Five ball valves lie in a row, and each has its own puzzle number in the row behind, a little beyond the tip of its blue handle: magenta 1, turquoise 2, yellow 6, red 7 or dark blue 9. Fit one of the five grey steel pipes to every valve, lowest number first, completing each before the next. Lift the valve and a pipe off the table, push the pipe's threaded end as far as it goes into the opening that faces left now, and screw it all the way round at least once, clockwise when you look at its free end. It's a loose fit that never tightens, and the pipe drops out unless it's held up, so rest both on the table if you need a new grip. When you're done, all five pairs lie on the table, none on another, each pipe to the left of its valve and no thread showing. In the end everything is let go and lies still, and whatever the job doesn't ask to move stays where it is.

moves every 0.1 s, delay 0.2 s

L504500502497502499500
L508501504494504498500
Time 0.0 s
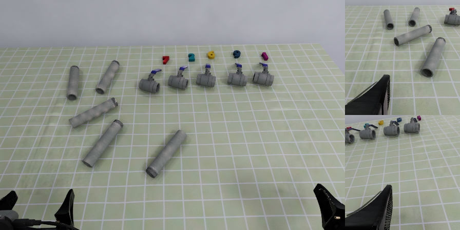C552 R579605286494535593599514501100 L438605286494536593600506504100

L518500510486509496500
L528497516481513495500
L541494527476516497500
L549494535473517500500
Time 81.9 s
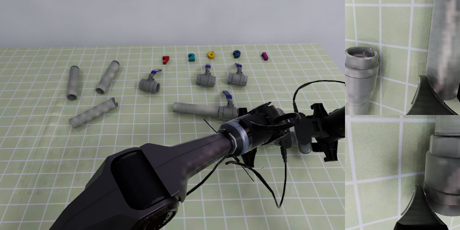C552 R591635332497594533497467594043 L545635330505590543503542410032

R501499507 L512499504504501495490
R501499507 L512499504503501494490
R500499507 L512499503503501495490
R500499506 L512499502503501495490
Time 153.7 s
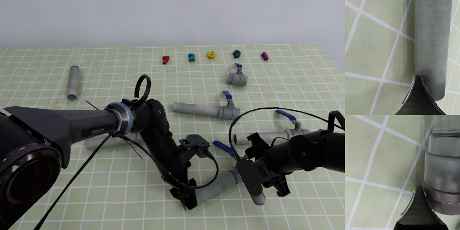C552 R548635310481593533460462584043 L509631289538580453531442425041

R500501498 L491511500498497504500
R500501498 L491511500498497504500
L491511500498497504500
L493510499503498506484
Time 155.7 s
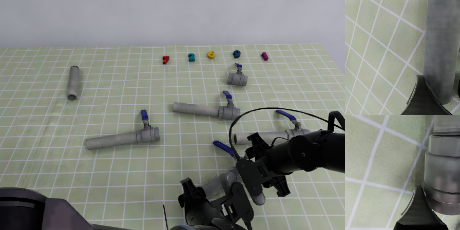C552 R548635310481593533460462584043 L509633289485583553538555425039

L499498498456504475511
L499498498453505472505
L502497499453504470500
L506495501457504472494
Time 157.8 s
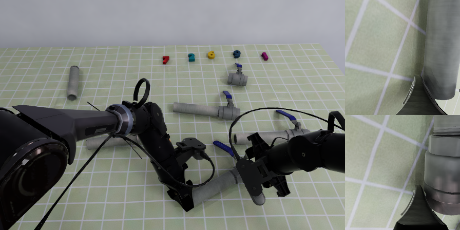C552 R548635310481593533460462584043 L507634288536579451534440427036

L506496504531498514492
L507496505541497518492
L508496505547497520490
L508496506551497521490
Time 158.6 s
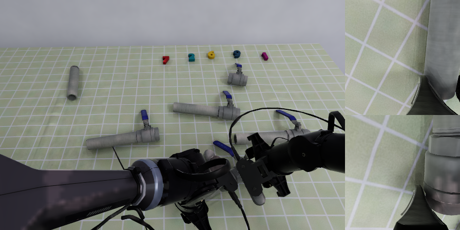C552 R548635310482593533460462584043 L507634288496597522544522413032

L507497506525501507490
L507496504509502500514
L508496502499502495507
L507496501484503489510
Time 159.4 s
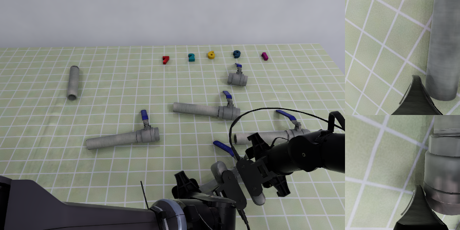C552 R548635310482593533460462584043 L507633290491592538542538418048

L503498497452504471500
L506498498456504473495
L504500495459504477495
L504501494470503483488
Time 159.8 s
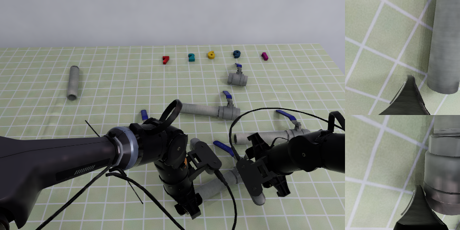C552 R548635310482593533460462584043 L506633290519597485544478413054

L504501495479503487490
L503501496489502493492
L502501498495501497500
hold
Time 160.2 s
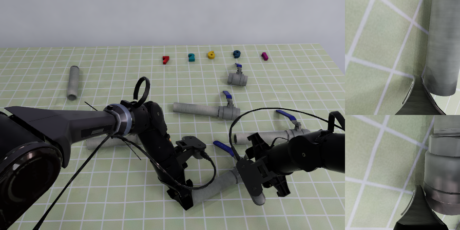C552 R548635310482593533460462584043 L507633289535581454535443426041

hold
hold
hold
L501500499504500502484
L502499500509500504484
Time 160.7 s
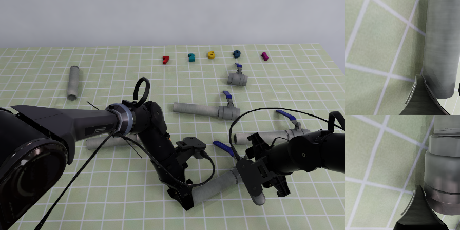C552 R548635310482593533460462584043 L507633288536579451533440427038

L503498502520498510492
L505497503530498514492
L507497505541497519492
L507496506549497521490
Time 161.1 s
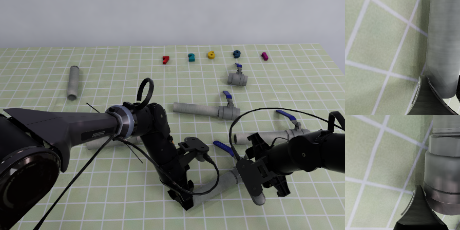C552 R548635310482593533460462584043 L507633288531587461537451421031

L507496506553498521490
L507496507554499521490
L506497508549500518490
L506497508545500516490
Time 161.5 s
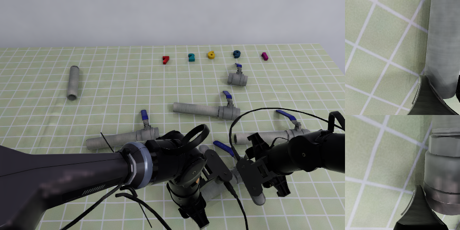C552 R548635310482593533460462584043 L508634288503600509546506411031

L506497507534501511490
L505498506525501508490
L506497504510502501514
L507497503498502495508
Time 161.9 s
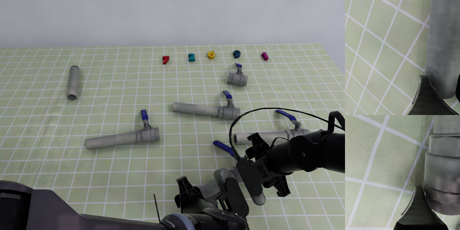C552 R548635310482593533460462584043 L508634289483584551539553425031

L506497501484503488511
L505496500473503483506
L502497498462504478514
L499498497456504475511
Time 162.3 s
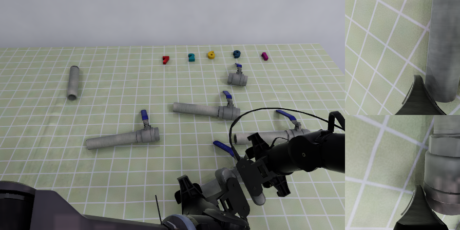C552 R548635310482593533460462584043 L508633290487587547540548422043

L501498497453505472505
L504497498453505470500
L506496499457504472494
L504499496460504476494
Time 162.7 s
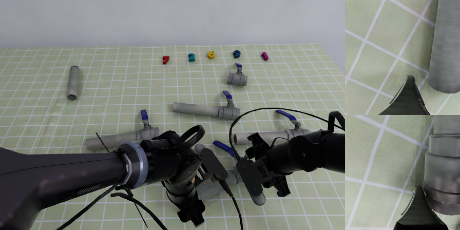C552 R548635310482593533460462584043 L506634289511599497546492411055

L504500495471503482488
L504500495479503487491
L503499496489502493500
L502499498496501497500
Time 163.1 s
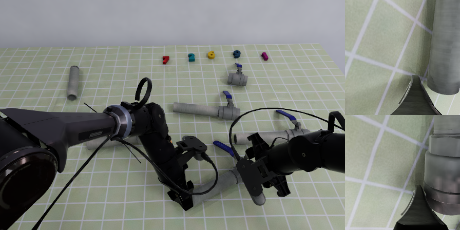C552 R548635310482593533460462584043 L506634289534584457537446424044

hold
hold
hold
L501499500505500502481
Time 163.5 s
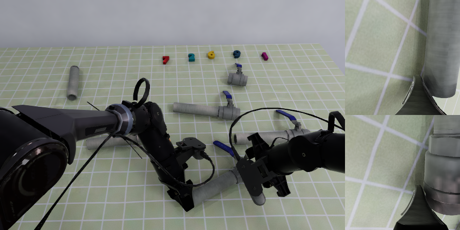C552 R548635310482593533460462584043 L507634288536579451534440427042

L502498500509500504481
L503497502520499510491
L505497503530498515492
L507496504541497519492
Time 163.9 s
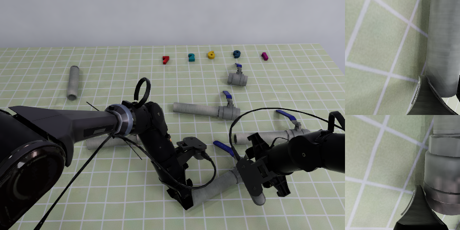C552 R548635310482593533460462584043 L507634289534583455535445424032

L508496506548497520492
L508496506552498521490
L507496507553499521490
L507496508550500518490
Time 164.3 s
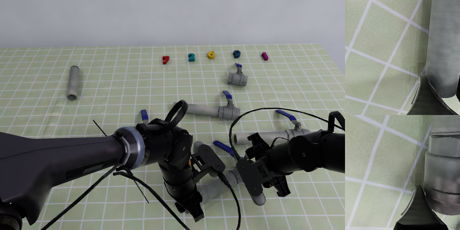C552 R548635310482593533460462584043 L507634288510599494545490411032

L507496508546500516490
L507496507534501511490
L507497506525501507490
L507496504511502501514
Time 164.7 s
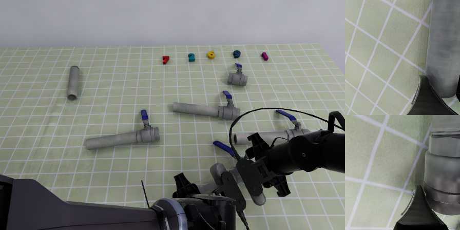C552 R548635310482593533460462584043 L507634288483586548539551423031

L508495503502502496507
L507495502490503491510
L505496500481503487506
L502497499473503483514
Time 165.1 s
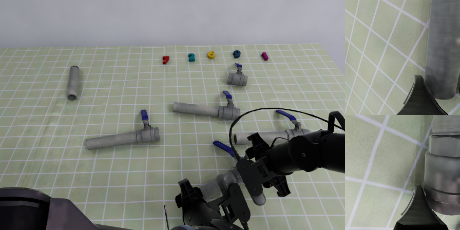C552 R548635310482593533460462584043 L508634289482582554537556426041

L499499497468503481511
L498501496466504480505
L498501496466504480500
L501501497469504481494
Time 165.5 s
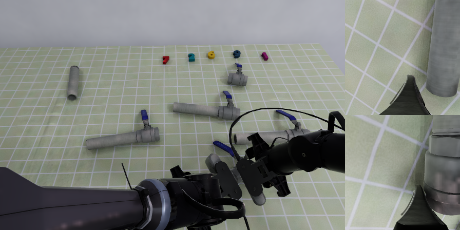C552 R548635310482593533460462584043 L507633289497597526544524414055

L504501499473503482494
L505502499480502487488
L504504498485502491491
L503503498492501495493
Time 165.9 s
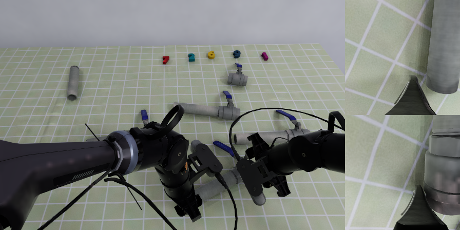C552 R548635310482593533460462584043 L506634289517598491544484412048

L502501499497501498500
hold
hold
hold
